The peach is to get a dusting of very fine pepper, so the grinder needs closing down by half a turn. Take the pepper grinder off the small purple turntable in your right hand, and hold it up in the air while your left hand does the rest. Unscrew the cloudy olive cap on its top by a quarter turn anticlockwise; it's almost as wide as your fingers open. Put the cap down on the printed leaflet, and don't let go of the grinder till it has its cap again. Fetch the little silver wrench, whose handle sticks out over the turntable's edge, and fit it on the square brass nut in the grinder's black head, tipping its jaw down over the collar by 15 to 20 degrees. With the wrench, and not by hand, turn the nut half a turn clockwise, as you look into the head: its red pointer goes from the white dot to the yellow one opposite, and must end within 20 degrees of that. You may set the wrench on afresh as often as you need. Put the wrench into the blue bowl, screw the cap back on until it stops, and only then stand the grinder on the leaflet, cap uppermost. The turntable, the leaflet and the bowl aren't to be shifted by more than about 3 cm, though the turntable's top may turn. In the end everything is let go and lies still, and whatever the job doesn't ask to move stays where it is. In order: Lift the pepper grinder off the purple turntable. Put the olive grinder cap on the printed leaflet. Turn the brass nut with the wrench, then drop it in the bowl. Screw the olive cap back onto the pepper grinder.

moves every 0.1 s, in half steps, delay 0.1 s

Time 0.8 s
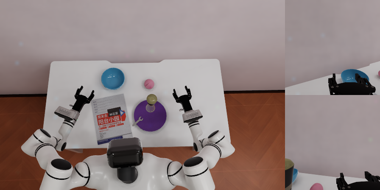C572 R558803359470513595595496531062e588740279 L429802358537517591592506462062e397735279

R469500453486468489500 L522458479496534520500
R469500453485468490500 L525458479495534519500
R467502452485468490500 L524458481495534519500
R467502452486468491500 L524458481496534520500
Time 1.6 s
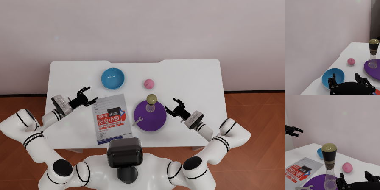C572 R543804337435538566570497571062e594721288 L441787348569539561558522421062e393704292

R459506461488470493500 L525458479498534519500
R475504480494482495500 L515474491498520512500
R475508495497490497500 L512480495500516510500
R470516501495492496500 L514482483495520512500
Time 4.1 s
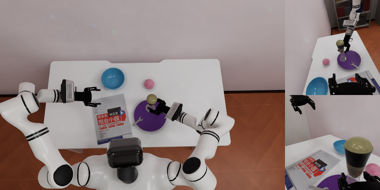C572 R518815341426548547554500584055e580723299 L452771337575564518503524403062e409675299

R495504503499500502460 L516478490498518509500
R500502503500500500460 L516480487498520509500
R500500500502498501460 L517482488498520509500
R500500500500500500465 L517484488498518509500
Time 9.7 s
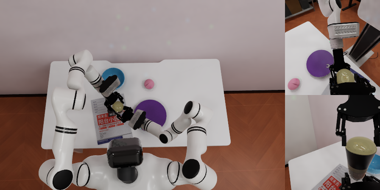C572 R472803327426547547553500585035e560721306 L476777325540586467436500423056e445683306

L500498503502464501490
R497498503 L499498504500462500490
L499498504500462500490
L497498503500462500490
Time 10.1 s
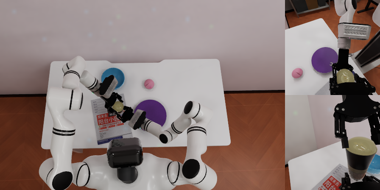C572 R472803327426548547554500584035e560721306 L476777326547586478457500410056e445674303

L497498503500462500490
L497498503502460501490
L497498503502460501490
L499498502500462500490
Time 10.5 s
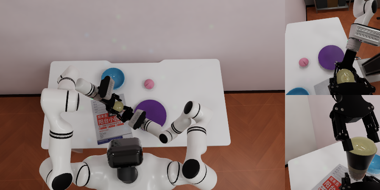C572 R472803327426547547554500584035e559721306 L476777326551586492484500401056e444666300

L499498502500462500490
L497498500500462500490
L497500500500462500490
L499500502500462500490
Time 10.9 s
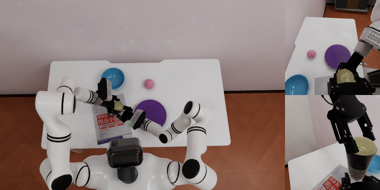C572 R472803327426547547554500584035e559721306 L476777327551586507512500401056e444660296

L499500502499462502490
L497500500499462502490
L497500500500464500490
L497500500500462500490
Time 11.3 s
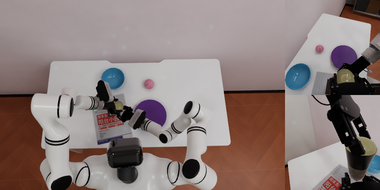C572 R472803328426547547554500584035e559721306 L476777327547586520539500408056e444656292

L497500500499460502490
L497500497499460502490
L498500499500462500490
L498502499500472500490
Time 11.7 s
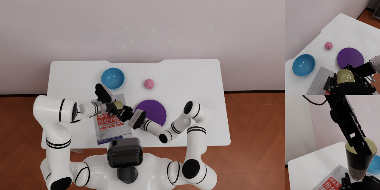C572 R472802328426547547554500584035e559721306 L475777328540586533564500423056e448653289

L500502497499480502490
L500490497499490502490
L501480498
L502472501
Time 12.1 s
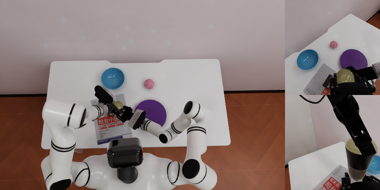C572 R472802327425547547553500585035e559721306 L475775328535586537573500431056e453652286

L502472501
L503482503
L503492503
hold
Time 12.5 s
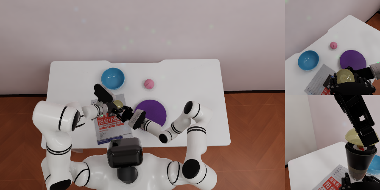C572 R472803328425547547554500584035e559721306 L475772327535586537572500431056e450648283

L500496503
L500496503
L502498504
hold
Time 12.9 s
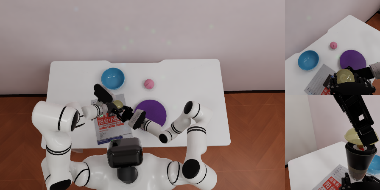C572 R472803328426547547554500584035e560721306 L475771327535586537572500431056e449648283

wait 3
R517500504 L488500498500504500490
R532500508 L474500497500506500490
R551500516 L459504497500508500490
R562498520 L453510495501512498490
R565498522 L453512495500510497490
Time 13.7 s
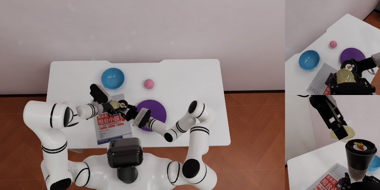C572 R480803330425547547554501584035e565719306 L469772327537586535567501426056e442649285

R565498522 L459530497498508499490
R566500521 L462548499500510500490
R571500524 L460560493497510500490
R544498516 L472540493497506500490
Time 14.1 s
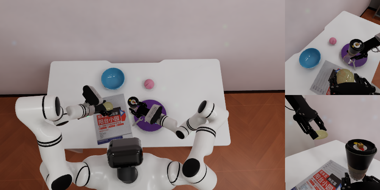C572 R493803334425547547554501584035e573715305 L461779326540586532561501421056e434655292

R544498516 L474544494498506499490
R553498515 L473556496501510498490
R568500525 L464568491497510500490
R546496517 L475548492497506500490
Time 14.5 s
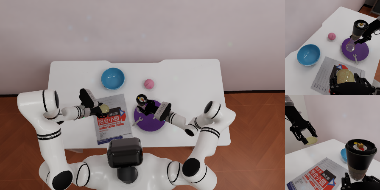C572 R504803338426548547554501584035e578713303 L455789326542586530556501417056e428665299

R545496514 L475548492500508500490
R554498516 L472558493500510500490
R566500523 L465568489497510500490
R546496517 L478548492498508499490
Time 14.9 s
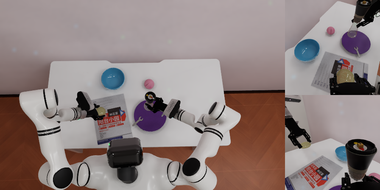C572 R516803341426548547554501584035e582711302 L449800325544586527551501414056e424676304

R543496514 L481550492498508499490
R550498515 L481560495500512500490
R562500520 L476570491499512502490
R539498512 L486548491498508499490
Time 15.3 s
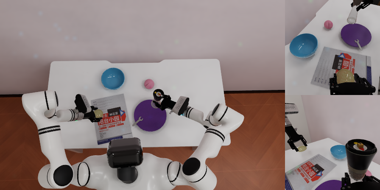C572 R526803345426547547554501584035e585711300 L444811325545586524545501411056e420688306

R523498506 L501550493498510499490
R519498505 L508562496498512499490
R522500508 L512574492498512499490
R515498504 L509550492500508500490
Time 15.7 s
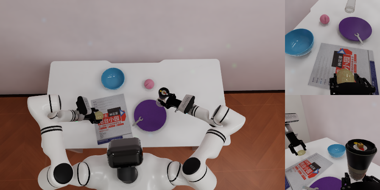C572 R532803347426547547554500584035e586712299 L444823325547586520538501408056e419700307

R503498500 L510550490498506499490
L508564496500506500490
L509562492499508502490
L508550491
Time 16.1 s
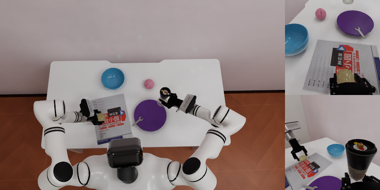C572 R533803347426547547554500584035e586712299 L445834325548586519535501406056e419711305

L502544494
L498532490
L498518493
L498508496
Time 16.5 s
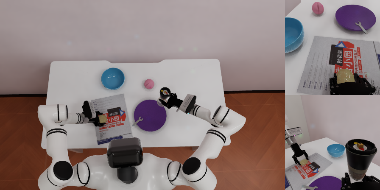C572 R533803347426547547554500584035e586712299 L446841324548586518533501406056e419719303

L500502497
L501502496500500500514
L499502494500500500507
L499502494498500499505
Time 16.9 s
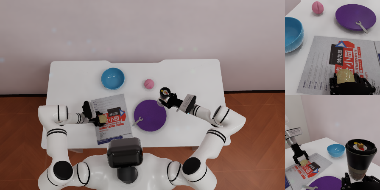C572 R533803347426547547554500584035e586712299 L446842324548586518533501406058e419719303

hold
hold
hold
L501494498
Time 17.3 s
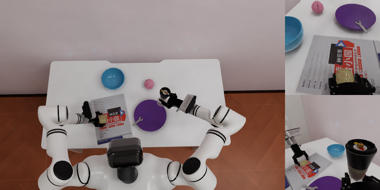C572 R533803347426547547554500584035e586712299 L446842324548586517533501406061e419719303

L500490500
L503474503499498502500
L506460505
L522448505498494509473
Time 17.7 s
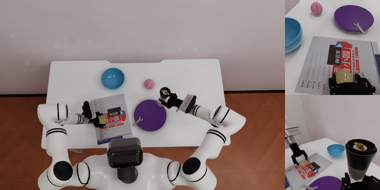C572 R533803347426547547554500584035e586712299 L447839323548586516533499406061e421716304

L533444501494488513473
L534456500495492509483
L537470499494492513500
L550474492489486520500
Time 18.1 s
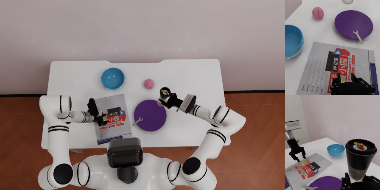C572 R533803347426547547554500584035e586712299 L452830322540590516539499408035e429702308

L562474491490488515500
L560488490490490518500
L564500488489488520500
L570502488492492516500
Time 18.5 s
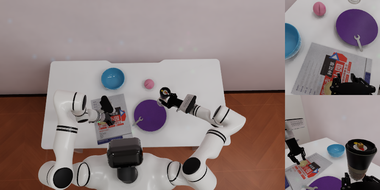C572 R533803347426547547554500584035e586712299 L464827320527596512549497413035e444694308

L562506491492492519500
L566508492489488520500
L563508495492488516500
L526506500495492512500e508518499
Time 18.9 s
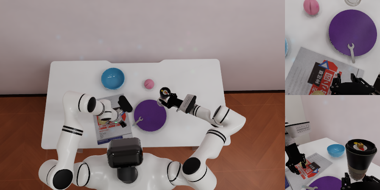C572 R533803347426547547554500584035e586712299 L479828317514599506556497417035e452694306

L525506495497494510500
L534506497495490512500
L542506493495494509500e522528492
L528506494495494509500
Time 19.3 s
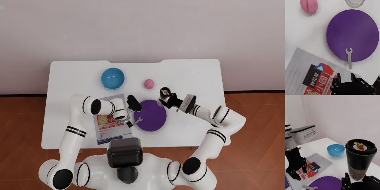C572 R533803347426547547554500584035e586712299 L486829316506600503561499421035e456698305

L521506497496494507500
L517504498497496503500
L514502499497498503500
L513502500499496504500
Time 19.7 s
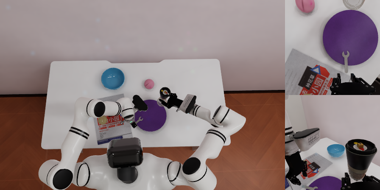C572 R533803347426547547554500584035e586712299 L490830315502600501563500422035e459702304

L514502499499496504500
L515502497497496503500
L514502499497496503500
L507500501
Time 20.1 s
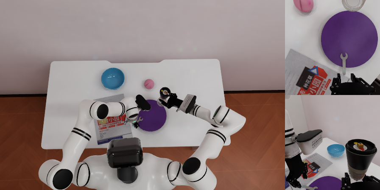C572 R533803347426547547554500584035e586712299 L493830315499600499565500424035e461705303

hold
hold
hold
L502510501
L500518500
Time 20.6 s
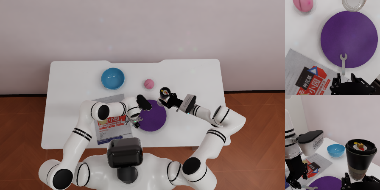C572 R533803347426547547554500584035e586712299 L494830315498600499565500424035e462706302

L498530499
L499536502
L498536499
L497532497
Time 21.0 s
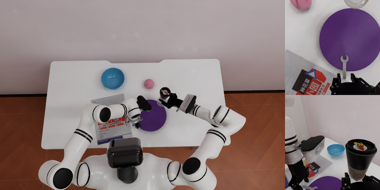C572 R533803347426547547554500584035e586712299 L494836315499600499565500424035e463712301

L496524499
L496518499
L497510500
L497504500
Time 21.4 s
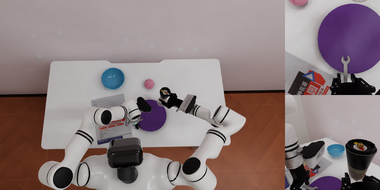C572 R533803347426547547554500584035e586712299 L494840315499600499565500424035e463716299

L497500503502498501466
L497500503502498501466
L499500502500502500480
L497500500500502500491
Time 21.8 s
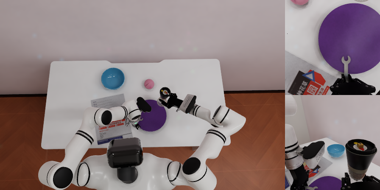C572 R533803347426547547554500584035e586712299 L494841315498600499566500425010e463716299

L498500499500498500491
L499500502500500500491
L499490502
L499480502
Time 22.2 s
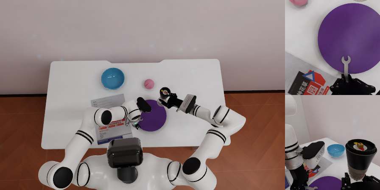C572 R533803347426547547554500584035e586712299 L494840315498600499565500424010e463715299

L497454503500498500491
L499434504499498502491
L502452510
L498452506499498502491
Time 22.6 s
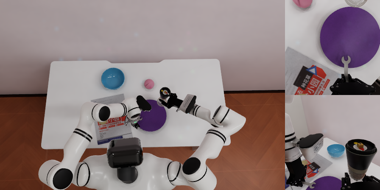C572 R533803347426547547554500584035e586712299 L493832314497600498566500425010e462707302

L491436498495498503491
L493426505496498502491
R494500498 L492426506497496503491
R488500495 L492426504495496503491
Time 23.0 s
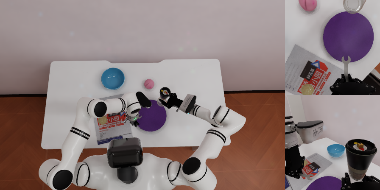C572 R533803347426547547554500584035e586712299 L491820314495600494567499426010e460698304

R485502496 L492424504495496503491
R491502498 L493452505
R481502495 L495452503497498503491
R468502489 L493436499493498505491
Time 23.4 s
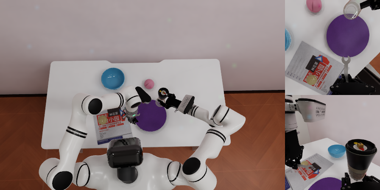C572 R531802346426547547554500584035e586712299 L489807314492599491569499427010e458690304

R459500487 L493426505495498503491
R474502491 L496452507
R468502489 L496452505499498502491
R456502484 L494436498495496503491
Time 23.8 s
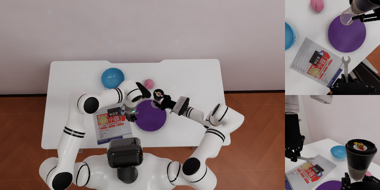C572 R524802344426547548554500584035e584711300 L487796314489599487570498428010e456683303

R443500479 L493424502495496503491
R465502486 L498452506
R462504487 L493454505499498502491
R452504483 L486438499495498503491
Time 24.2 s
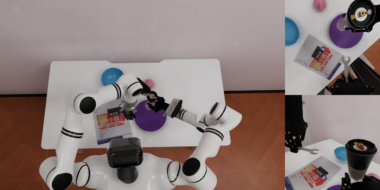C572 R515802342426547548554500584035e582711302 L485785314487598483571498430010e455678302

R439500476 L485432503495496503491
R441502477 L467446502495496503491
R435502478 L449458499495496503491
R444502477 L450468498495496503491
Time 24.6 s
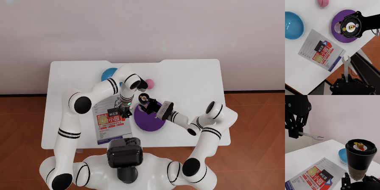C572 R504802338426547548554499584035e579712303 L480773313484597479572497431010e452674301

R442502476 L444482498495496503491
R437504476 L436492496493496505491
R441502474 L440494497496496505491
R441502474 L462504499
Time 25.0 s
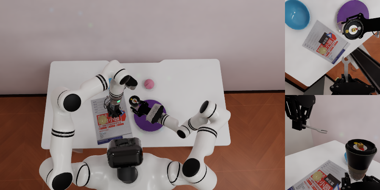C572 R492802335426547548554499584035e573715305 L468770312482595475574496433010e445671302

R441502477 L476514501499498502491
R442500476 L482516500
R467502483 L492510501
R472500487 L498506499
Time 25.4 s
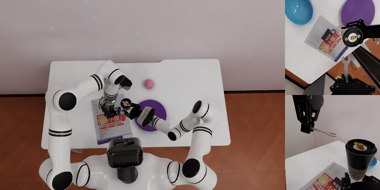C572 R482803331426547548554500584035e567718306 L462772312481594473575497434010e441671303

R470500489 L502506501
R467498486500498500490 L499508502
R475498487 L500508503
R479498491 L500506500
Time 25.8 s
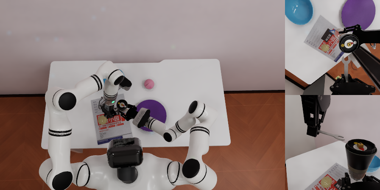C572 R477803330426548548554499584035e564720306 L462773312481594473575497434010e441671303

R484500492 L502504501
R484500492
R484498492
R482498493
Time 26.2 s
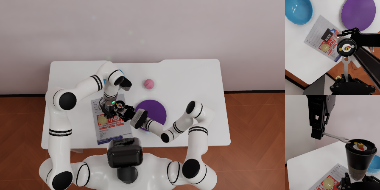C572 R474803328426548548554499584035e561720306 L462774312481594473575497434010e441672303

R485498493
R491498495
R497500497
R497500497
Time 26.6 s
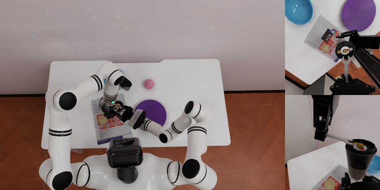C572 R473803328426548548554500584035e560721306 L462774312481594473575497434010e441672303

R497500497
R495500496
R497500497
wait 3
L503504503498502499491
L503508505
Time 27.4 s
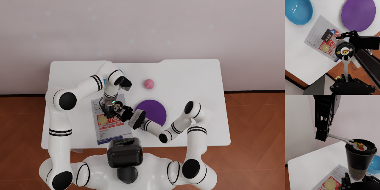C572 R472803328426548547554500584035e560721306 L462774312481595474575496434010e441672303

L505508507
L505506509
L502504507
L503504505
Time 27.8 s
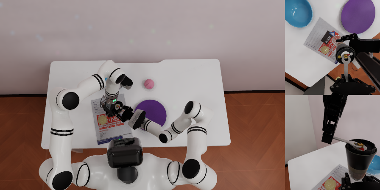C572 R472803328426548547554500584035e560721306 L464775314481595473574496433010e443674304

L504504508
L503502505
hold
hold
